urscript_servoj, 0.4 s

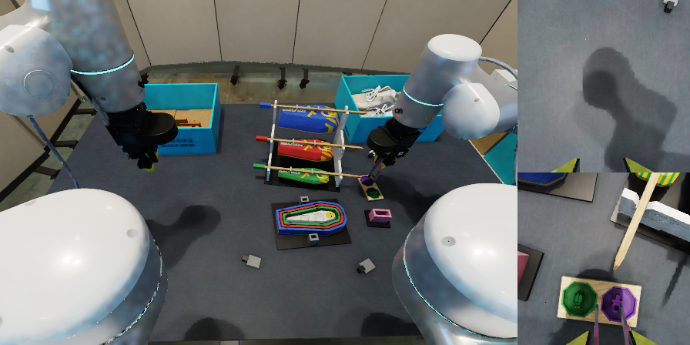R joints -101 95 -15 111 -86 18 0, 639 -382 135, -1 2 -100, 96 27 0, 26. L joints 100 105 -12 131 76 -7 -28, 534 297 272, -1 0 -100, -100 1 1, 30. Camera 141 35 736, 61 -2 -79, -3 -100 0
servoj([-1.7684, 1.6519, -0.2545, 1.9379, -1.4933, 0.3204, -0.0022]) # right
rq_move(177) # right
servoj([1.7375, 1.8335, -0.2077, 2.2849, 1.3189, -0.1157, -0.4872]) # left
rq_move(166) # left

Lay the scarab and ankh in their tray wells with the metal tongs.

servoj([-1.7975, 1.8940, -0.2549, 2.1385, -1.4877, 0.3195, -0.7118]) # right
rq_move(181) # right
rq_move(165) # left
